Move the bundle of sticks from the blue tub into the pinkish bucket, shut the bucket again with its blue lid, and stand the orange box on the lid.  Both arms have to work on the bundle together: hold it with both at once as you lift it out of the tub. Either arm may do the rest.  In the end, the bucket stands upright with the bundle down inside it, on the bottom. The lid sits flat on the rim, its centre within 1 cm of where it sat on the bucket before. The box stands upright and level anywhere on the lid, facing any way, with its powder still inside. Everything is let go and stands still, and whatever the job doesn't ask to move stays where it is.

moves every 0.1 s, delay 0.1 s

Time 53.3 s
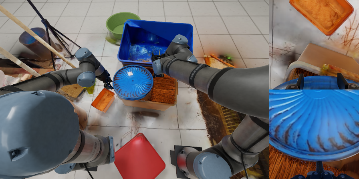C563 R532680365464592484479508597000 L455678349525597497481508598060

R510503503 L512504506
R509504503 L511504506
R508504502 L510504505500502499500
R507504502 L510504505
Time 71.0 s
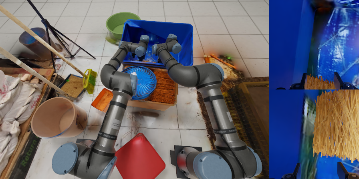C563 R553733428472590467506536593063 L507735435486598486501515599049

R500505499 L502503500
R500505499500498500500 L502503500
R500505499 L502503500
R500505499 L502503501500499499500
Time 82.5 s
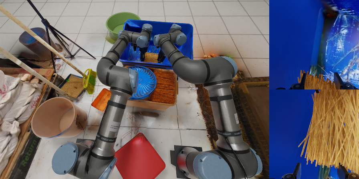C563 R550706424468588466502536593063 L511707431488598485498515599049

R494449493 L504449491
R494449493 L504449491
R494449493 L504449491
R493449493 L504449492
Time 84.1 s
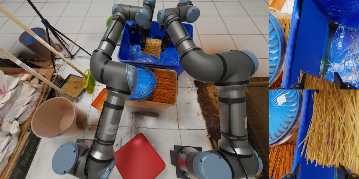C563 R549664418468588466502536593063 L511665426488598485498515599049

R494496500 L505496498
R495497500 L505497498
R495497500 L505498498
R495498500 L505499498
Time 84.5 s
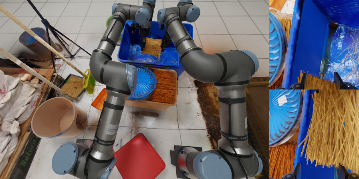C563 R549664418468588466502536593063 L511665426488598485498515599049

R495498500 L505499498
R495498500 L505499498
R490498495 L500499494
R486498491499500501500 L496499490499501500500
R482499487 L492500486
R479499484 L489500483498501500500
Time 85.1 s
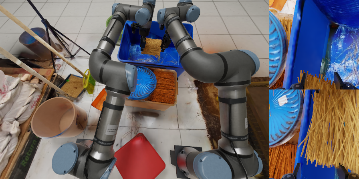C563 R548664417468588466502537593063 L510665425487598484498515599049

R478499483498500502500 L487500482497501500500
R477499482 L487500481497501500500
R477499482498500502500 L487500481497501500500
R477499482498500501500 L486500481
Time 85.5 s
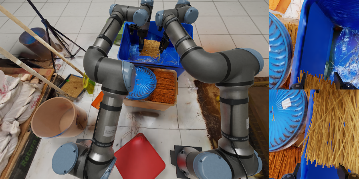C563 R544664413467587465502538592063 L506665421487598482498518598049

R477498482498500501500 L486500481497501500500
R477498482497500501500 L486500480
R477499482 L486500480
R477499482 L486500480497500500500
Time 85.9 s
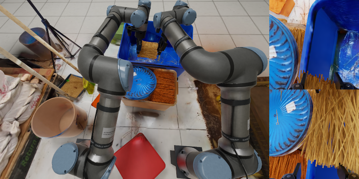C563 R540664409467587463502540592063 L502665416486597480498520598049

R476499482498500501500 L486500480
R476499482498500502500 L486500480497500500500
R477499482498500502500 L486500481
R477499482497500502500 L487500481497501500500
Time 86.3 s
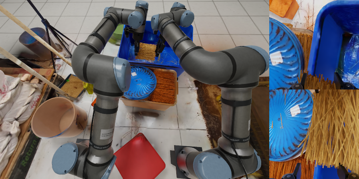C563 R535664405466586461502542591063 L498665412486597478498522598050

R477499482 L487500481
R477499482 L487500481
R477499481498500501500 L486500481497501500500
R476499481498500501500 L486500481
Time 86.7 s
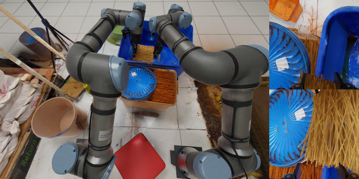C563 R531664400466585459502544590063 L494665408486596476498524597050

R476499481497500501500 L486500480497501500500
R476498481 L486500481
R477498482 L486500481497501500500
R477498482498500501500 L487500481
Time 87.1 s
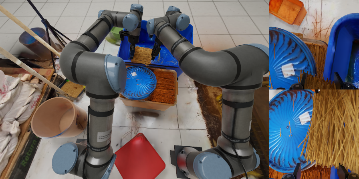C563 R527664396466584457502546589063 L489666404485595474498526597050

R477499482498500502500 L487500481
R477499482497500502500 L486500480497501499500
R477499482497500502500 L486500480
R477499482 L486500480497501499500
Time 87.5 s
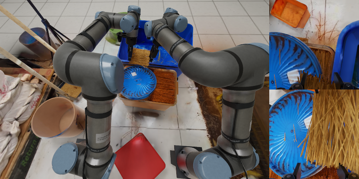C563 R523664392465583456502548588063 L485666399485595472499528596050

R477499481 L487501480497500500500
R477499482498500501500 L487501481
R477499481 L487501481497500500500
R476498481498500501500 L486500481
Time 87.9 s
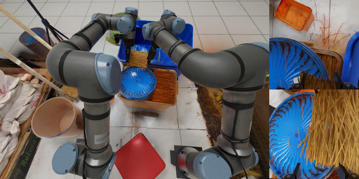C563 R519665388465582454502550587063 L481666395485594470499530595050

R477498481497500501500 L486500481497501500500
R477498481497500502500 L486500481
R477498481497500502500 L486500481497501500500
R477499482 L486501481
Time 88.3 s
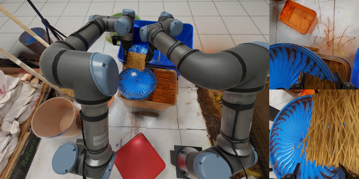C563 R515665383464580452502552585063 L477666391484593468499532595050

R477499482 L486501481
R476499482498500501500 L486501481497501500500
R477499482 L487501481
R477498482498500501500 L487501480497501500500
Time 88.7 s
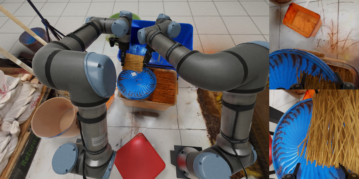C563 R511665379464579451502553585063 L473666387484593466499534594050

R477498481498500502500 L487500480497501499500
R477498481497500502500 L486500480497500499500
R477498481497500502500 L486500480497500499500
R476498482497500502500 L486501481
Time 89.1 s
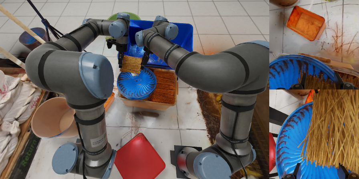C563 R506665375464578449502555583063 L469666382484592464499536593050

R477499482 L486501481497501500500
R477499482 L486501481
R477499481498500501500 L486501481497501500500
R477498481 L487501481
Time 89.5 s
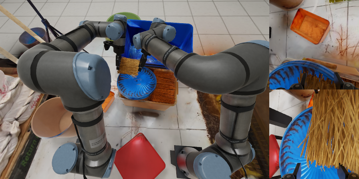C563 R502665371463577448502557582063 L465667378483591462499538592050

R477498481498500501500 L487501481497501500500
R477498481498500502500 L487501481
R477498482498500502500 L486501481497500500500
R477499482498500502500 L486502481
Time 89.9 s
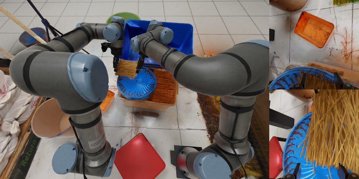C563 R498665366463576446502559581063 L461667374483590461499540592050

R477500482 L487503481497500499500
R478501483498500502500 L487503481
R481500486 L491503485
R482502487 L492504486
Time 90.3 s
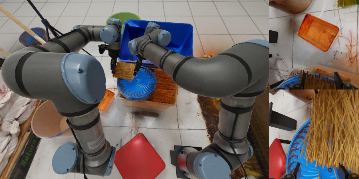C563 R494666362463575445502560580063 L457667370483589459499542591050

R484503489 L493506488
R484504489 L494507488499501500500
R485505490499500501500 L495507489
R486504491 L496507490
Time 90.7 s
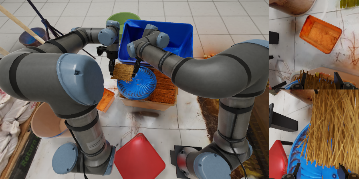C563 R492667360463574444502561579063 L454669368482589458499542591050

R487505492 L497507491
R488505493 L497507492
R489505493 L498508492
R489505494 L499508493
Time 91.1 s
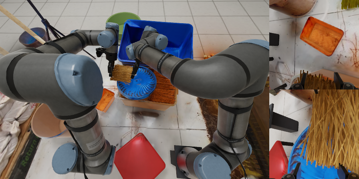C563 R490669358463574444502561579063 L452670366482589458499542591050

R490505495 L499507493
R490505495 L500507494
R490504496 L500506494
R491504496 L500506495
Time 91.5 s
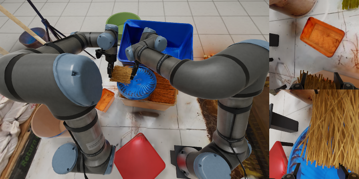C563 R489670357463574444503561579063 L451672365482589458499542591050

R491503496 L501505495
R491503497 L501505495
R492502497 L502504496
R492502497 L502503496
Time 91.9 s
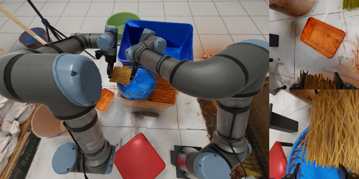C563 R489671356463574444503561579063 L451673364482589458499542591050

R492502498 L502503496
R492502498 L502503496
R492502498 L502504496
R492502497 L502504496
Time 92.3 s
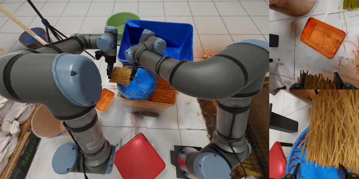C563 R488672356463574444502561579063 L450674364482589458499542591050

R492502497 L502504496
R492502497 L502504496
R492502497 L502504496
R492502497 L502504496
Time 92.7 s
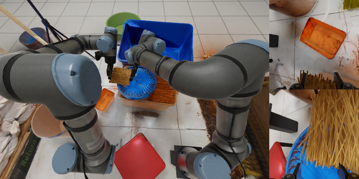C563 R488673355463574444503561579063 L450674363482589458499542591050

R493502498 L502503497
R493501498 L503502497
R493500499 L503501498
R494500499 L503501498
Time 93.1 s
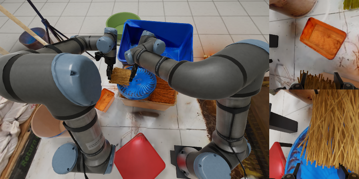C563 R487673355463574444503561579063 L450675363482589458499542591050

R494499499 L503501498
R494499499 L504501498
R494499499 L504501498
R494499499 L504501498
R494499499 L504500498
R497500499 L501501498
R500501498 L498502499
R503500498 L495501499
R506499497 L492500500
R508489498 L489485501498497498500
R509481498 L485469502498493498500
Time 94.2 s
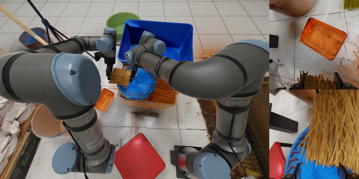C563 R488673355462573444502561579063 L448675363482589458500543590050

R510477498 L488470502496489497500
R510475499501500500500 L492475503496486496500
R510475500 L496484502496484496500
R513479502503499501500 L499491502496483495500
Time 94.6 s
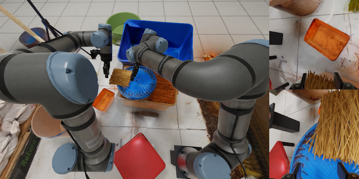C563 R490668354462574444502561579063 L446668363489588454493546589050

R516482503504498501500 L501495502495483495500
R518485504505498501500 L501498502495483495500
R521490504506498501500 L502499502495483495500
R522495505506498501500 L502499502495482495500
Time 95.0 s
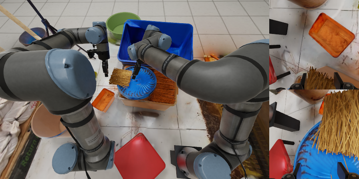C563 R494664355462575446500558581063 L446667364499587450482549585050

R523498506507497501500 L502499501495482495500
R524501506507497501500 L502499501495482495500
R524502507507497501500 L502499502495482496500
R524503507507497501500 L502500502495483496500
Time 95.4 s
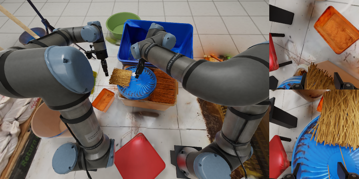C563 R500663357463578449498554584063 L446667364511584447472553580050

R524503507507497501500 L502500502495483496500
R524503507508498501500 L502500502495483495500
R524503507508498500500 L502500502495482495500
R524504507508498500500 L502500502495482495500
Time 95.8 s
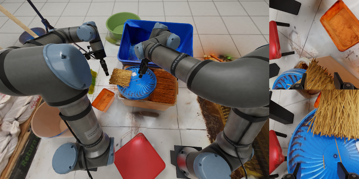C563 R505664358463581454496548587063 L447667365521582446463558573050

R524504507508497500500 L502500502495482495500
R524504507508497501500 L502500502495482495500
R524504507507497501500 L503502501495482495500
R524504507507497501500 L503503501495483495500
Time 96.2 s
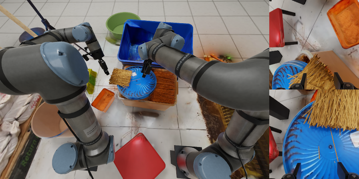C563 R511665360464583458493542590063 L447667366533579447455562564050

R524504506507497501500 L504504501495483495500
R524504506508497501500 L505505501495483495500
R524503507508497501500 L505506500495482495500
R524503507508498501500 L506507500495482495500
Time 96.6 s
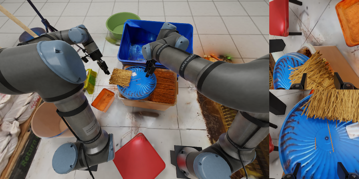C563 R517666362464585462491537593063 L448667366543575450449566555050

R524503507508498501500 L506508501495482495500
R524504507507498501500 L506508501495482495500
R524504507507497501500 L506508501495482495500
R524504507507497501500 L506508501495482495500
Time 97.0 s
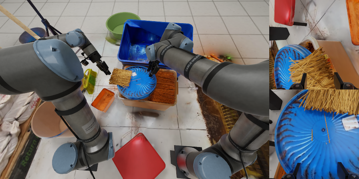C563 R522667364464587467489531595063 L450669366553571454444570544050

R524504507508497501500 L506508501495483495500
R524503507508497501500 L505507502495483495500
R523503506508497501500 L505507502495483495500
R522503506507498501500 L505506502496484496500
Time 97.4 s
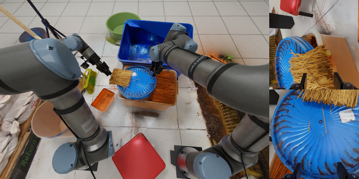C563 R528667365464589472486525596063 L451671367563567460442574533050

R520503506507498501500 L505506501496485496500
R518503505506498500500 L504505501496486497500
R517503505505498500500 L504505501497488497500
R515503504505498500500 L504504501497489497500
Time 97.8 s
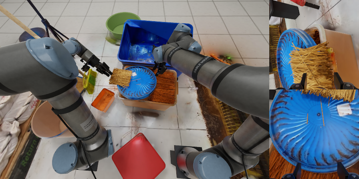C563 R533668367464590476484519597063 L452673367569564466440577523050

R514502504504498500500 L504504501497490497500
R513502503504499501500 L503503501498491497500
R512502503504499501500 L503503500498491498500
R511502503503499501500 L503503500498492498500
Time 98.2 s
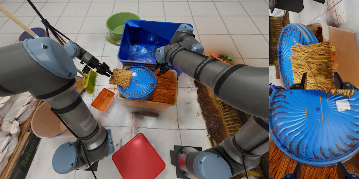C563 R536669368464591479483516597063 L453674367573561470441579516050

R509501502 L502502500498493498500
R508501502502499500500 L502502500498494498500
R507501502 L502502500499495498500
R506501501502499500500 L502502500499495499500
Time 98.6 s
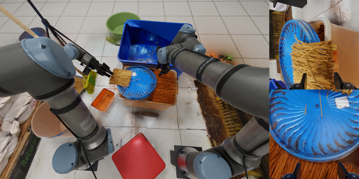C563 R538669369464591481482514597063 L453674368576560474441580511050

R506501501 L502502500499496499500
R506501501502499500500 L501501500499496499500
R505501501 L501501500499496499500
R505501501 L501501500499496499500
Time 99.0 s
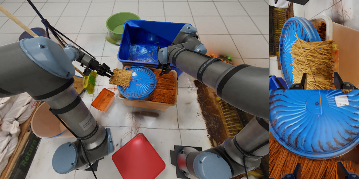C563 R540669369464591482482512598063 L454675368577559476441581509050

R504501501502500500500 L501501500499497499500
R504501501 L501501500499497499500
R504501501 L501501500499497499500
R504501501502499500500 L501501500499497499500
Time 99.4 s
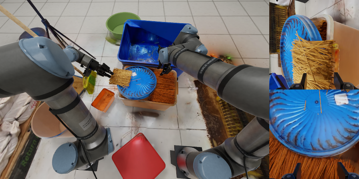C563 R541669369464592483481511598063 L454675368578558478442581506050

R504501501 L501501500499497499500
R504501501 L501501500499497499500
R504501501
R504501500501500500500 L501501500500497500500
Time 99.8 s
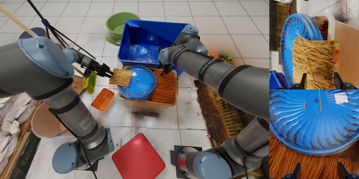C563 R542669370464592484481510598063 L454675368580557479443582504050

R504501500
R503501500
R502500500
hold
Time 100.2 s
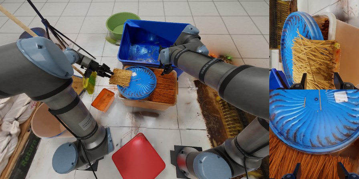C563 R542669370464592484481509598063 L454675368580557481442582503050

hold
hold
hold
R500500500501500500460 L504503500499500500524
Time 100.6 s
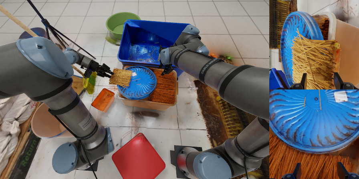C563 R543669370464592484481509598063 L454675368580557481442582503050

R500500500501500500460 L508505499499500500524
R500500500500500500460 L511508499499499500524
L513509499500499500524
R500500500500500500460 L513510498500499499509
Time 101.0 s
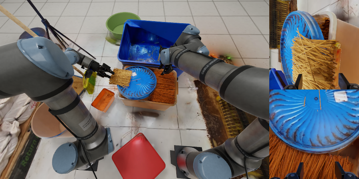C563 R543669370464592485481508598041 L456676368580557481442582502074

R500500500500500500460 L512509498
R500500500500500501473 L511509498
R500500500500500501476 L511508498
R499500500500500501480 L510508499
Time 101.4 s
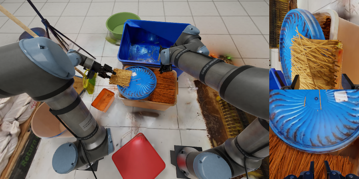C563 R543669370464592485481509598008 L459678367580557482443582502073

R500500500500500500491 L509507499
L508506499
L507505499499499500500
L506505499
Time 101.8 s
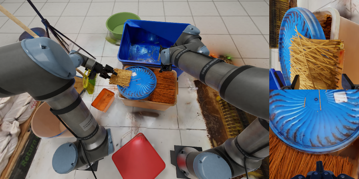C563 R543669370464592485481508598000 L461680367580557482443582502073

L506505499
L506505499
L505504499
L505504499
